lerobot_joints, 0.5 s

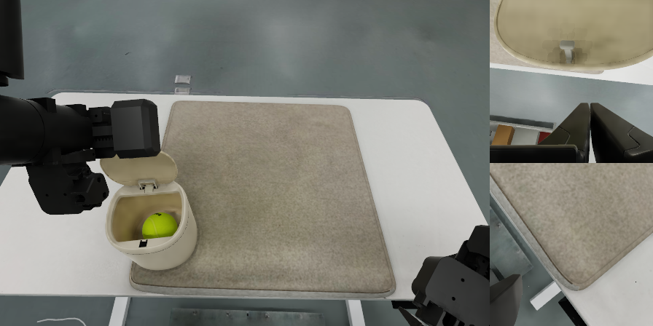R joints 21 59 84 -88 0 -40, 177 -184 181, 43 16 -89, 80 -51 30, 70. L joints 4 88 124 -87 8 176, 326 251 278, 62 -9 -78, -5 99 -15, 1. Camera 98 58 576, 55 2 -83, 7 -100 2
{"right_j1.pos": 20.8, "right_j2.pos": 58.7, "right_j3.pos": 83.6, "right_j4.pos": -87.6, "right_j5.pos": 0.1, "right_j6.pos": -40.2, "right_grip.pos": 81, "left_j1.pos": 4.3, "left_j2.pos": 88.3, "left_j3.pos": 123.6, "left_j4.pos": -87.5, "left_j5.pos": 7.5, "left_j6.pos": 175.6, "left_grip.pos": 1}

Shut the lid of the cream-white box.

{"right_j1.pos": 20.8, "right_j2.pos": 58.7, "right_j3.pos": 83.6, "right_j4.pos": -87.6, "right_j5.pos": 0.1, "right_j6.pos": -40.2, "right_grip.pos": 81, "left_j1.pos": 3.7, "left_j2.pos": 93.1, "left_j3.pos": 125.0, "left_j4.pos": -87.7, "left_j5.pos": 7.2, "left_j6.pos": 175.3, "left_grip.pos": 0}
